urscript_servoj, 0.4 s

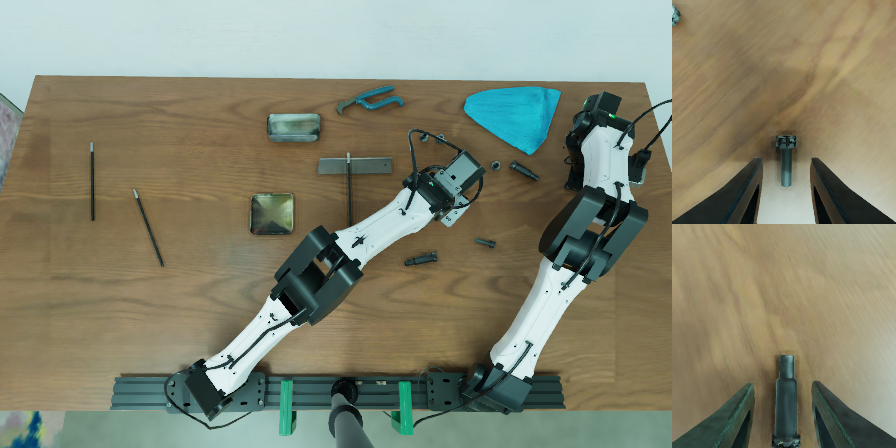R joints -25 148 129 -61 35 83, 441 -567 49, -11 -58 -81, -93 34 -11, 36. L joints -52 146 126 -38 -2 -5, 399 -224 54, 38 -38 -85, -70 -72 1, 31. Camera 33 34 909, 34 -2 -94, 0 -100 2
servoj([-0.4385, 2.5843, 2.2582, -1.0645, 0.6077, 1.4486]) # right
rq_move(154) # right
servoj([-0.9039, 2.5507, 2.1912, -0.6668, -0.0379, -0.0870]) # left
rq_move(168) # left

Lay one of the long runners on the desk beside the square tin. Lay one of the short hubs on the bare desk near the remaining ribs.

servoj([-0.4431, 2.6302, 2.2673, -1.0428, 0.6055, 1.4551]) # right
rq_move(155) # right
servoj([-0.9061, 2.5887, 2.1715, -0.6403, -0.0450, -0.0956]) # left
rq_move(167) # left
